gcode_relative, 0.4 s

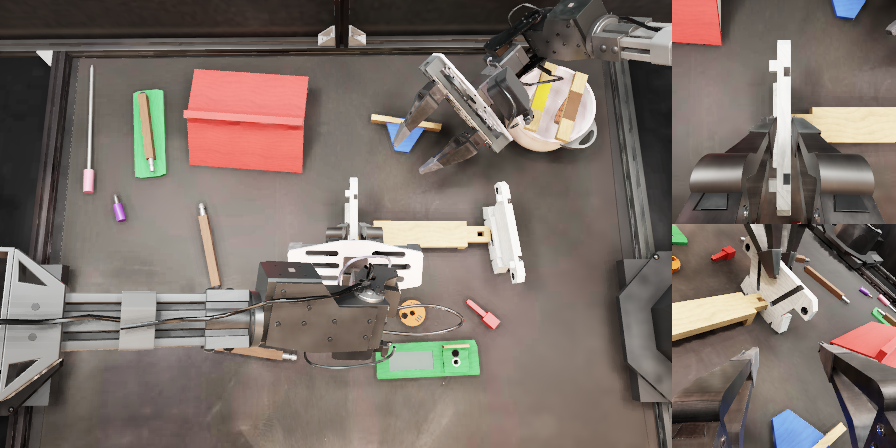R 230 -99 75, -64 72 -28, 58 69 44, 46. L 128 -17 69, 50 0 -87, -1 -100 -1, 10. Camera 4 -1 705, 20 1 -98, -1 -100 -1

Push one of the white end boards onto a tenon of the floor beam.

T1 G91 G1 X0.0 Y0.0 Z0.0 A0.0 B0.0 C0.0 S45.4
T2 G91 G1 X-0.3 Y-2.0 Z0.4 A0.0 B0.0 C0.0 S0.0
